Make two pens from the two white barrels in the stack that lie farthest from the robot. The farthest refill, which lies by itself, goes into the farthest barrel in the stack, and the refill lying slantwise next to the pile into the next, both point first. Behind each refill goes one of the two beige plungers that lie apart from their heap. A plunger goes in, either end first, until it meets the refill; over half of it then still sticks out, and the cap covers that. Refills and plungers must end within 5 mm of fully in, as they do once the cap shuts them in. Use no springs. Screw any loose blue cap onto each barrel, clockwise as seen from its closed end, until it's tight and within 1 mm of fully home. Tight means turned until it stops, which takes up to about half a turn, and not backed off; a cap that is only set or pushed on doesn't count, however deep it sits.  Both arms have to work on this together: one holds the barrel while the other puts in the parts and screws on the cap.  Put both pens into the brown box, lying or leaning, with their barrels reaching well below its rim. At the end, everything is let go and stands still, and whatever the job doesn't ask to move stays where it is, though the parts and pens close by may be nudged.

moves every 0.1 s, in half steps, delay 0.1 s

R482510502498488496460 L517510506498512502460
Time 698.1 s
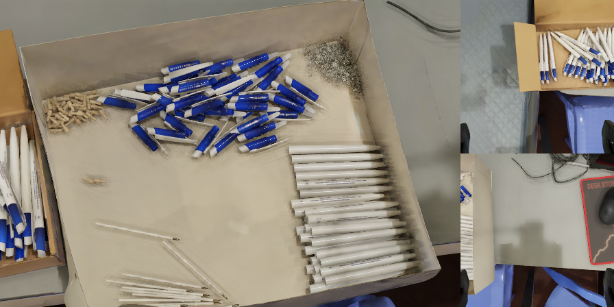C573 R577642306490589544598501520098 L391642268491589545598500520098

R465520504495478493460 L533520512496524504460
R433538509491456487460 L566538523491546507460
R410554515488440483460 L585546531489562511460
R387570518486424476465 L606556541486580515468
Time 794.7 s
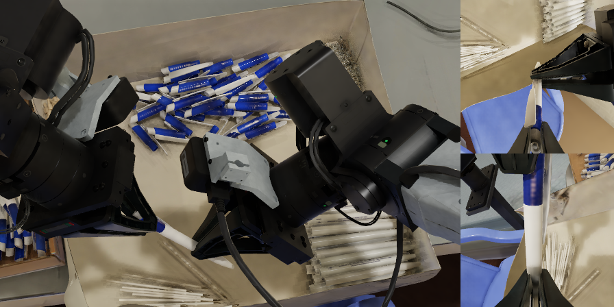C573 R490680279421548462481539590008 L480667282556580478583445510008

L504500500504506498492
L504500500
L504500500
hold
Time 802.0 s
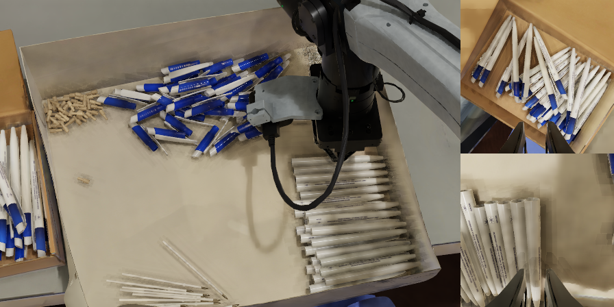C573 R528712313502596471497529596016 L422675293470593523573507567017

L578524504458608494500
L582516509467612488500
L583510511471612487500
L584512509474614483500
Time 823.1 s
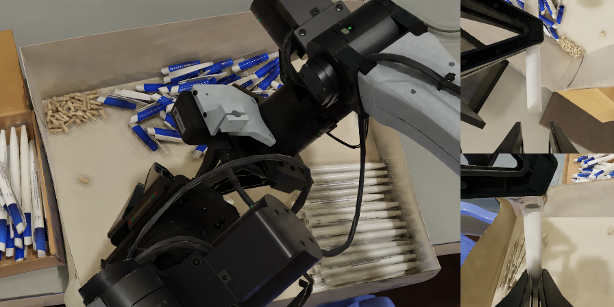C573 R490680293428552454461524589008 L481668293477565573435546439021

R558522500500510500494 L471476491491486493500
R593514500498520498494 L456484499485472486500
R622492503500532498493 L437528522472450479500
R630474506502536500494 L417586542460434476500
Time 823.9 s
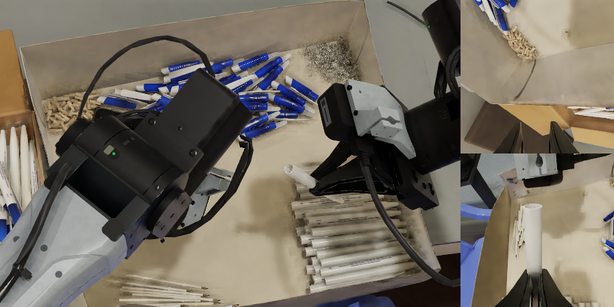C573 R519674293418552477485521597008 L462684304460583539476531408021

R562504484488514497494 L464614500458454481500
R548508483488510497494 L488612485463472492500
R530512481488506497493 L501598472466488498500
R518514484490502497494 L510584477472494499500
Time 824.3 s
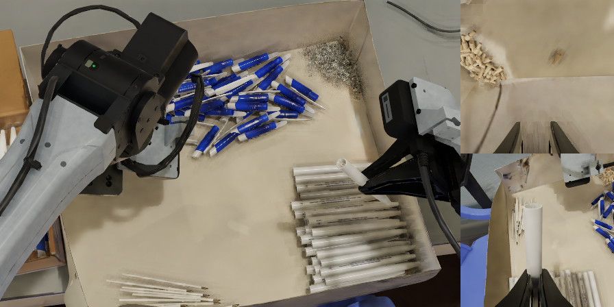C573 R529672293416552484494521598008 L455705307458590510502512401021

R509516487490502497494 L508560483480496500500
R507518491490502497494 L505542486484498498500
R507518491490502497493 L503522486488498499500
R507518493490502497494 L503508488492498497500
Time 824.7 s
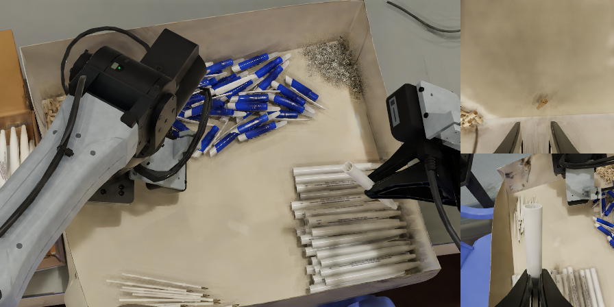C573 R530672292416552483494522597008 L455713306457590504503506400021

R507514495492502497494 L503502488492498497500
R504510498494502497493 L501502488492498497500
R502508500 L501502488492498499500
R502508500 L503502486492498499500
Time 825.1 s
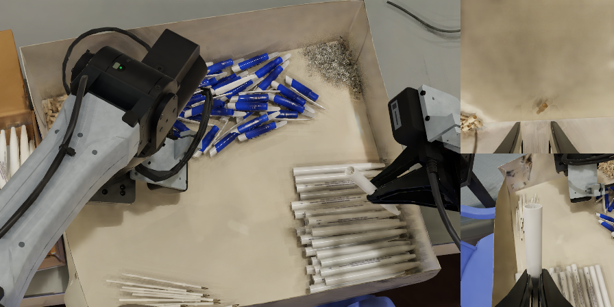C573 R530673291416552483495524597008 L455714306457590504503505400021

R502508500 L501504488494500499500
R502506500 L499504490
R500506500 L499504492
R500506500 L497504494
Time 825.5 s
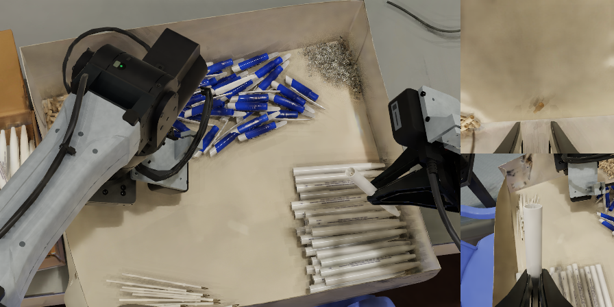C573 R530673291416552482495525597008 L456714306458591502504504400021

R500504502 L497504494
L496502496
hold
L502496502
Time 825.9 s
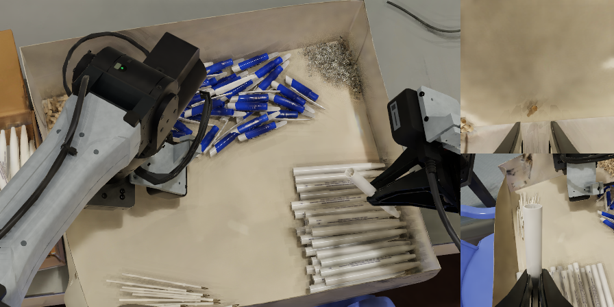C573 R531674291416552482495526597008 L455714305457590500504502400021

L502496502
L502496502
L502496502
L502496502
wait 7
L496502502500498500500
L492508503
L492508503500496502500
L494512501
L496516502
L496520502
L498524502
L496528502
L496530502
L496530500
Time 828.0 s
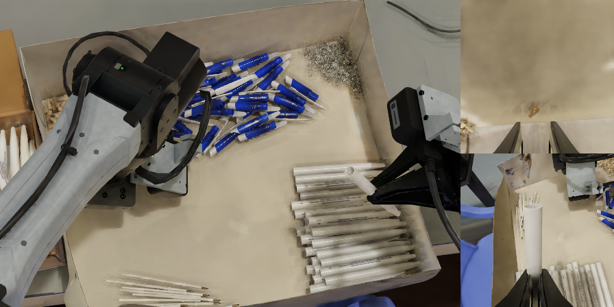C573 R531674291417552482495525597008 L455715305457590501504503400021

L496526500
L494526497
L494526497
L494526497
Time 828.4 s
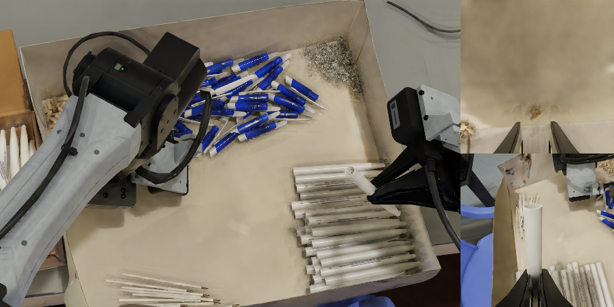C573 R531674291417552482495525597008 L455715305457590501504503400021

L494522497
L494516499
L496508500
L496506500
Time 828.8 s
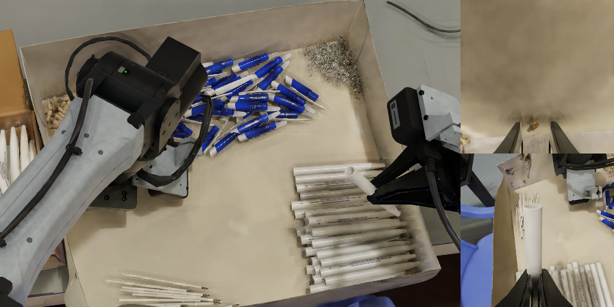C573 R531674291417552482495525597008 L455717305457590500504502400021

L496506500500498500478
L496506500500498500478
L498506502500500500494
L498506502
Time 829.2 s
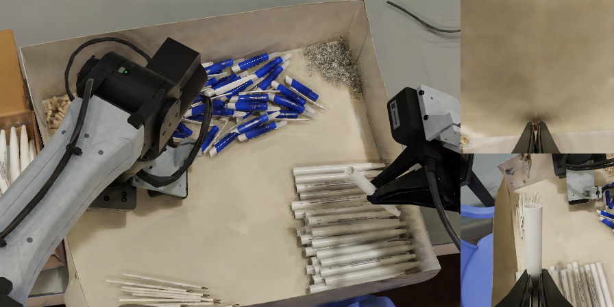C573 R531674291417552482495525597008 L455717305456590500504502400005

L498506502
L498506502
L498506502
L498506502
L504494498500502498496
L513482495500504498496
L542480486500518500496
L569480477500530500496
L588480469500538498496
L592480467502542498496
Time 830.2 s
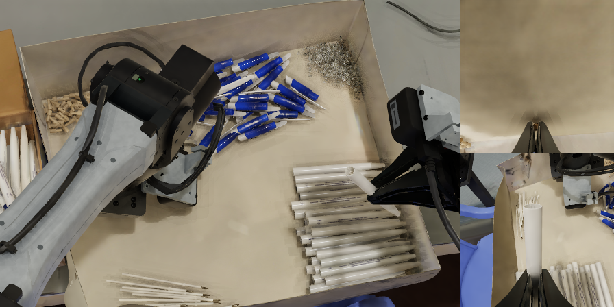C573 R531674291417552482495525597008 L462717302456590504495502400005

L575480476502536498496
L566482485503530494496
L551490493503520492496
L538496498503514492496
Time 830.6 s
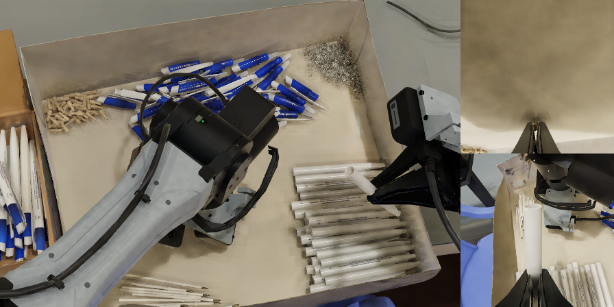C573 R531674291417552482495525597008 L471717298455588510480501402005

L528498501503510492496
L524500503501508492496
L522500502501506490496
L522500502501506490496
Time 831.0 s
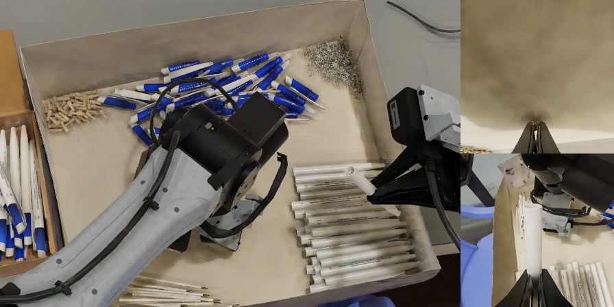C573 R531674291417552482495525597008 L471717298454588511478501403005

L522500502503504490496
L522500502503504490496
L522500502503504490496
L522500502501504490496
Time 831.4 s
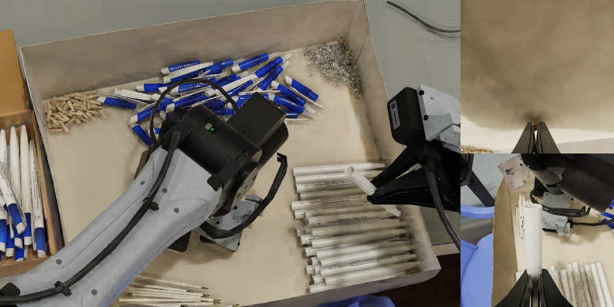C573 R531674291417552482495525597008 L471717298454588511477501403005

L522500500501504490496
L522500502501504490496
L522500502501504490518
L522500500501504490518
L522500500501504490514
L517502492497502492500
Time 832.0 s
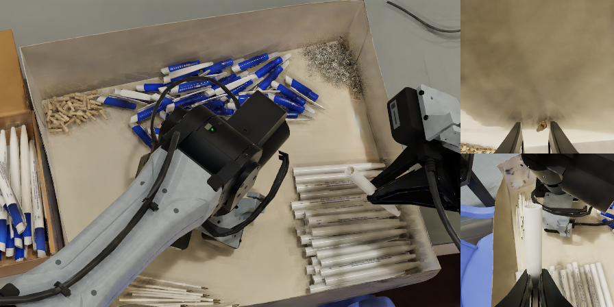C573 R531674291417552482495525597008 L472717299455588514477503403021

L517502492497502492500
L517502492497502492500
L517494492497502492500
L517486492497502492500
L517478492497502492500
L517470492497502492500
L515472492494502483500
L513474493491502473500
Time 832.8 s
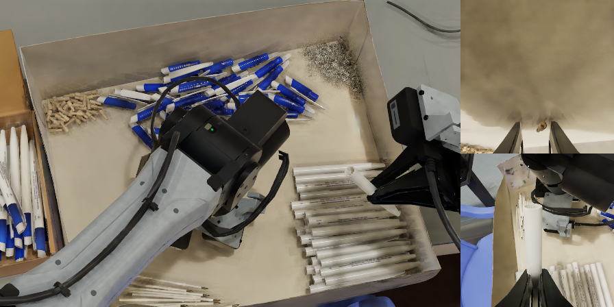C573 R531674291417552482495525597008 L472717299456589513476503403022

L506476497486502456500
L502476500484500442500
L499476508484500440500
L503478512486502442500
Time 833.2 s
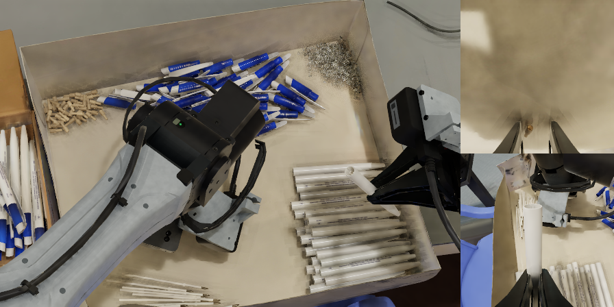C573 R531674291417552482495525597008 L472718296472596505478498403022

L513476513491504451500
L517476508494506459500
L517476508499506472500
L517476508502506480500
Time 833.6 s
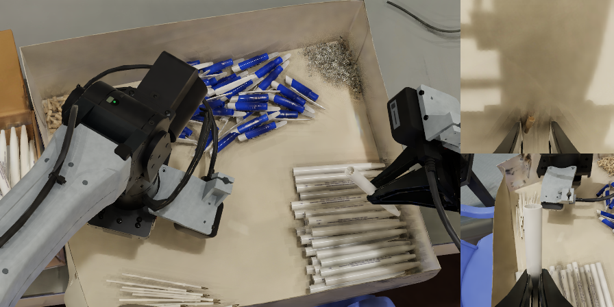C573 R531674291417552482495525597008 L470718297492600497479495402022

L515476508505506486500
L513476507505504490500
L510476505505504492500
L510476505505502492500
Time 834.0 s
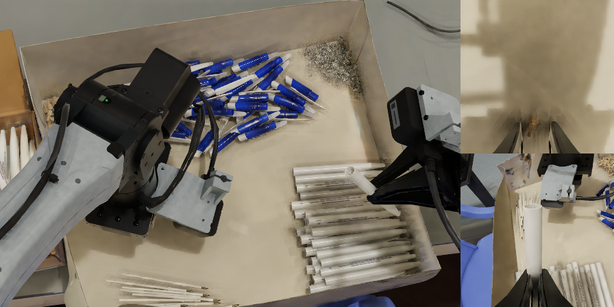C573 R531674291417552482495525597008 L472718298497600497478496403022

L506476505505502494500
L502476504
L500478504
L498486502
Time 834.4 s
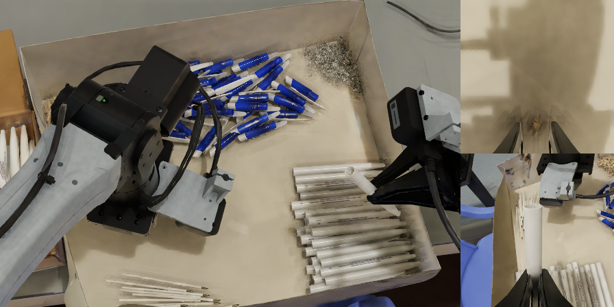C573 R531674291417552482495525597008 L473716298499600498477498403022

L496496500
L496502500
L496504498
L496504500
L496504500
L496504500
L496502500
L496504500
L496504500
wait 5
L494504501496516504500
L487504505494530503500
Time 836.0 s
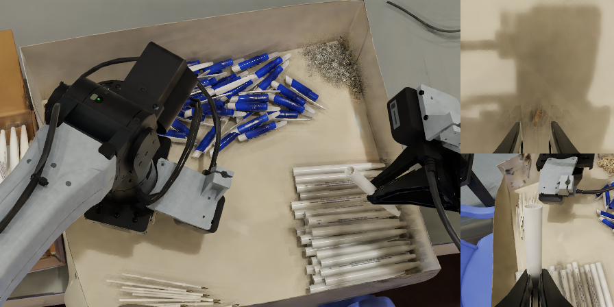C573 R531674291417552482495525597008 L473714298500600499476499403022

L483504508491542505500
L481510512491548505500
L487514507492538503500
L492518501494526503500
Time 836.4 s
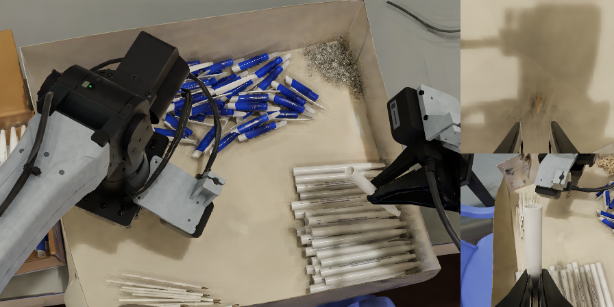C573 R531674291417552482495525597008 L470713299498600497460496408022

L498518500496514502500
L502520500498508502500
L502524500
L502528500
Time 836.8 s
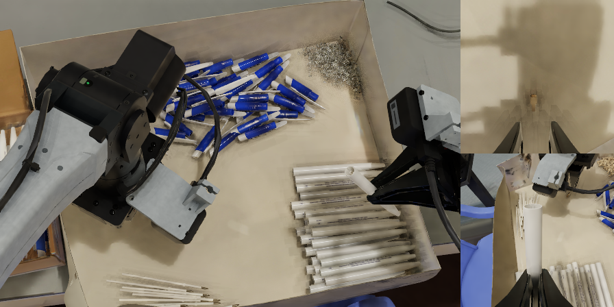C573 R531674291417552482495525597008 L469714299498600495453495412022

L502532500
L502534500
L502534500
L502530500
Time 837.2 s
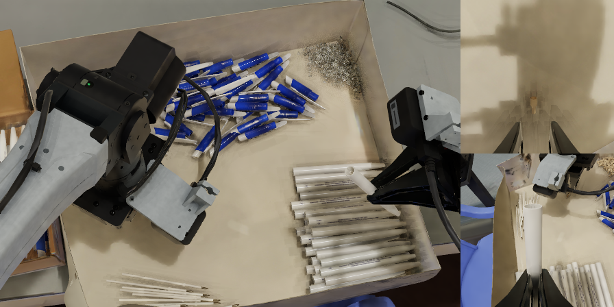C573 R531674291417552482495525597008 L469715299497600495453495412022

L502526500
L502524500
L502522500
L502522500
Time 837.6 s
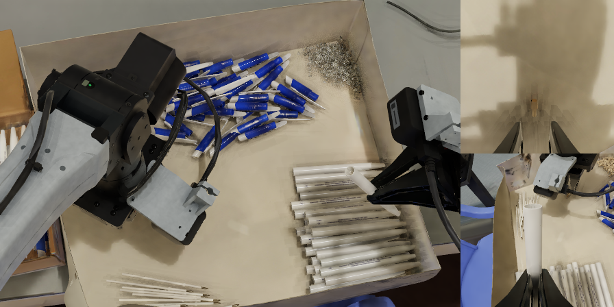C573 R531674291417552482495525597008 L469716299497600495453495412022

L502520498
L502512498
L502506498
L502506498
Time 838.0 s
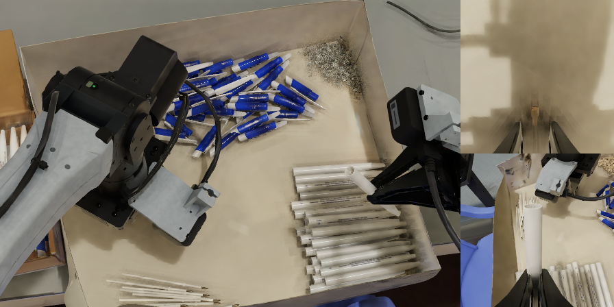C573 R531674291417552482495525597008 L469718299497600494453494412022

L502504498500500500478
L504506498500500500478
L502486496498500500493
L502466496
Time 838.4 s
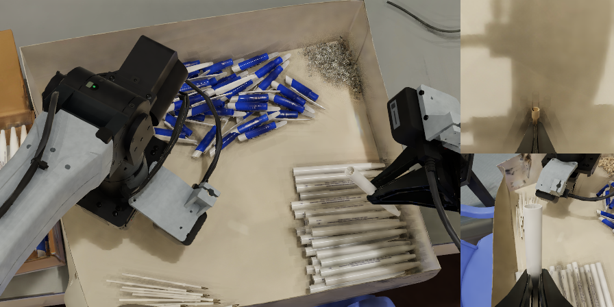C573 R531674291417552482495525597008 L469718300497600495453494412001

L503428494504500504500
L504390496511500507500
L509360493540500522499
L514336483565502535499
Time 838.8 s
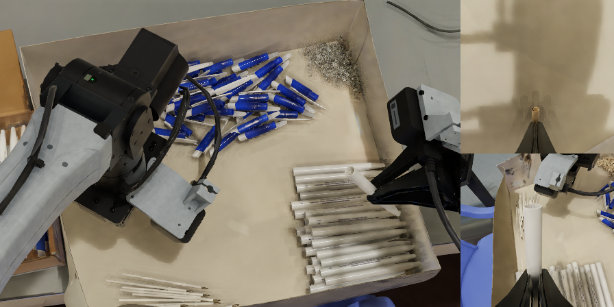C573 R531674291417552482495525597008 L468713300493600496453493412001

L520318478584502543499
L521318488598500544499
R482504500500494500494 L510332503600494543499
R464506500500490500494 L497344510602490545499
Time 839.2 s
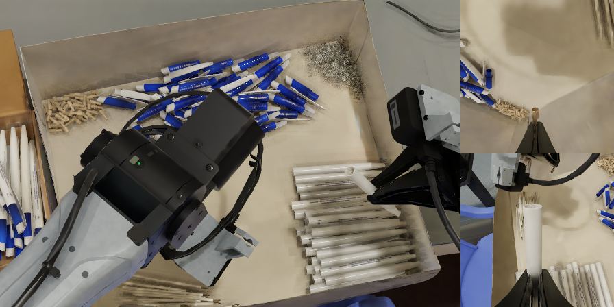C573 R531674291417552482495525597008 L475691293475591532444513418001

R429512503500482500493 L493350511596488540499
R405518506498478500494 L493348509595490536499
R388522510498474500494 L495354506587492529499
R382524516500474500494 L498360502580494524499
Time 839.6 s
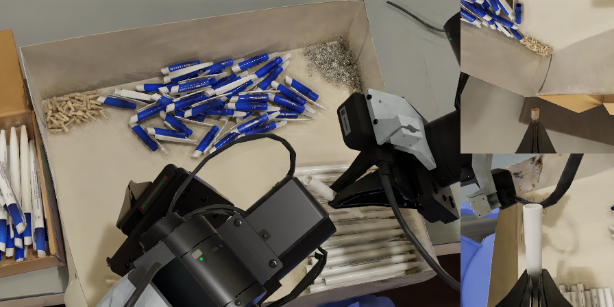C573 R517676290420552471482526595008 L477675293455560566437531429001

R386522516500478502494 L498390502561494514499
R394520515500480500494 L498420502546494507499
R410518511500482500494 L500446502532494501499
R423516510500484500494 L504460500524496499499
